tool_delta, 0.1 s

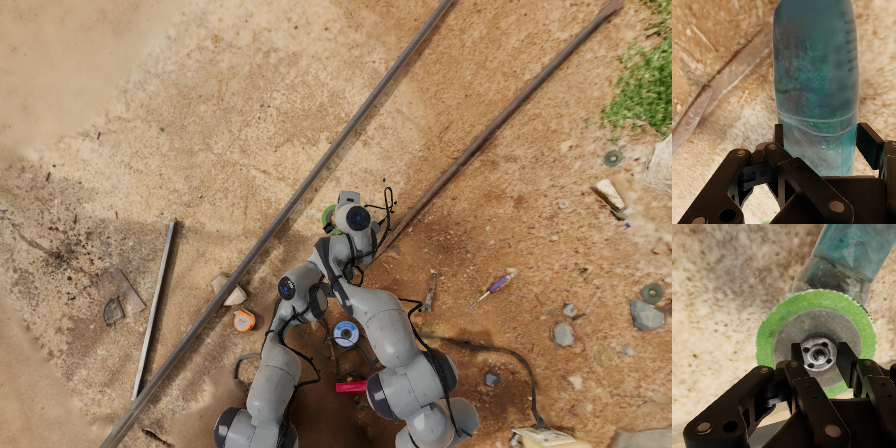R -4 1443 90, -17 98 6, -79 -10 -61, 33. L 6 1507 -37, 48 83 28, -86 50 -3, 64. Camera 1548, 0 100 5, 100 0 0

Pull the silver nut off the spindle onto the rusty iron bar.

R504498475501501500467 L502502503500500500459
